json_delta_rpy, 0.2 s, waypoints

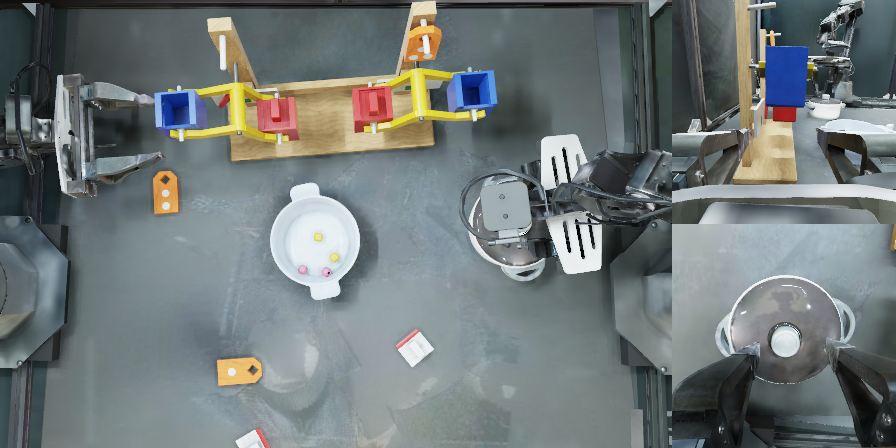R 97 -236 100, -2 24 -97, 99 13 1, 53. L 201 231 114, 10 -99 5, -100 -9 3, 59. Camera -2 -9 857, 12 1 -99, 1 -100 -1

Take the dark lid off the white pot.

{"right": {"position": {"x": -4.6, "y": -0.9, "z": -10.9}, "rotation": {"roll": -0.5, "pitch": 0.3, "yaw": 0.7}}, "left": {"rotation": {"roll": 0.0, "pitch": -0.1, "yaw": 0.0}, "grip": 1.00}}
